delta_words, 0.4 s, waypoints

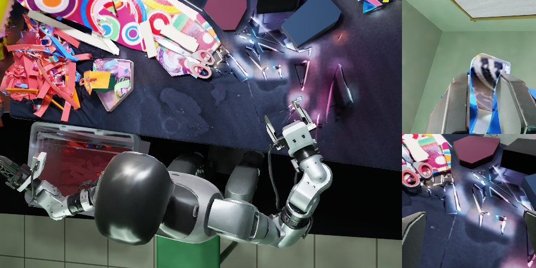R 38 744 49, -44 34 83, 89 1 46, 65. L -710 669 -68, -56 -48 67, -45 86 23, 15. Camera 934, -21 98 0, 98 21 0

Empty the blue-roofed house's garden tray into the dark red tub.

R open 1 L right 2 up 5 away 4 tipnear 5 ccw 1 tipleft 5 close 15
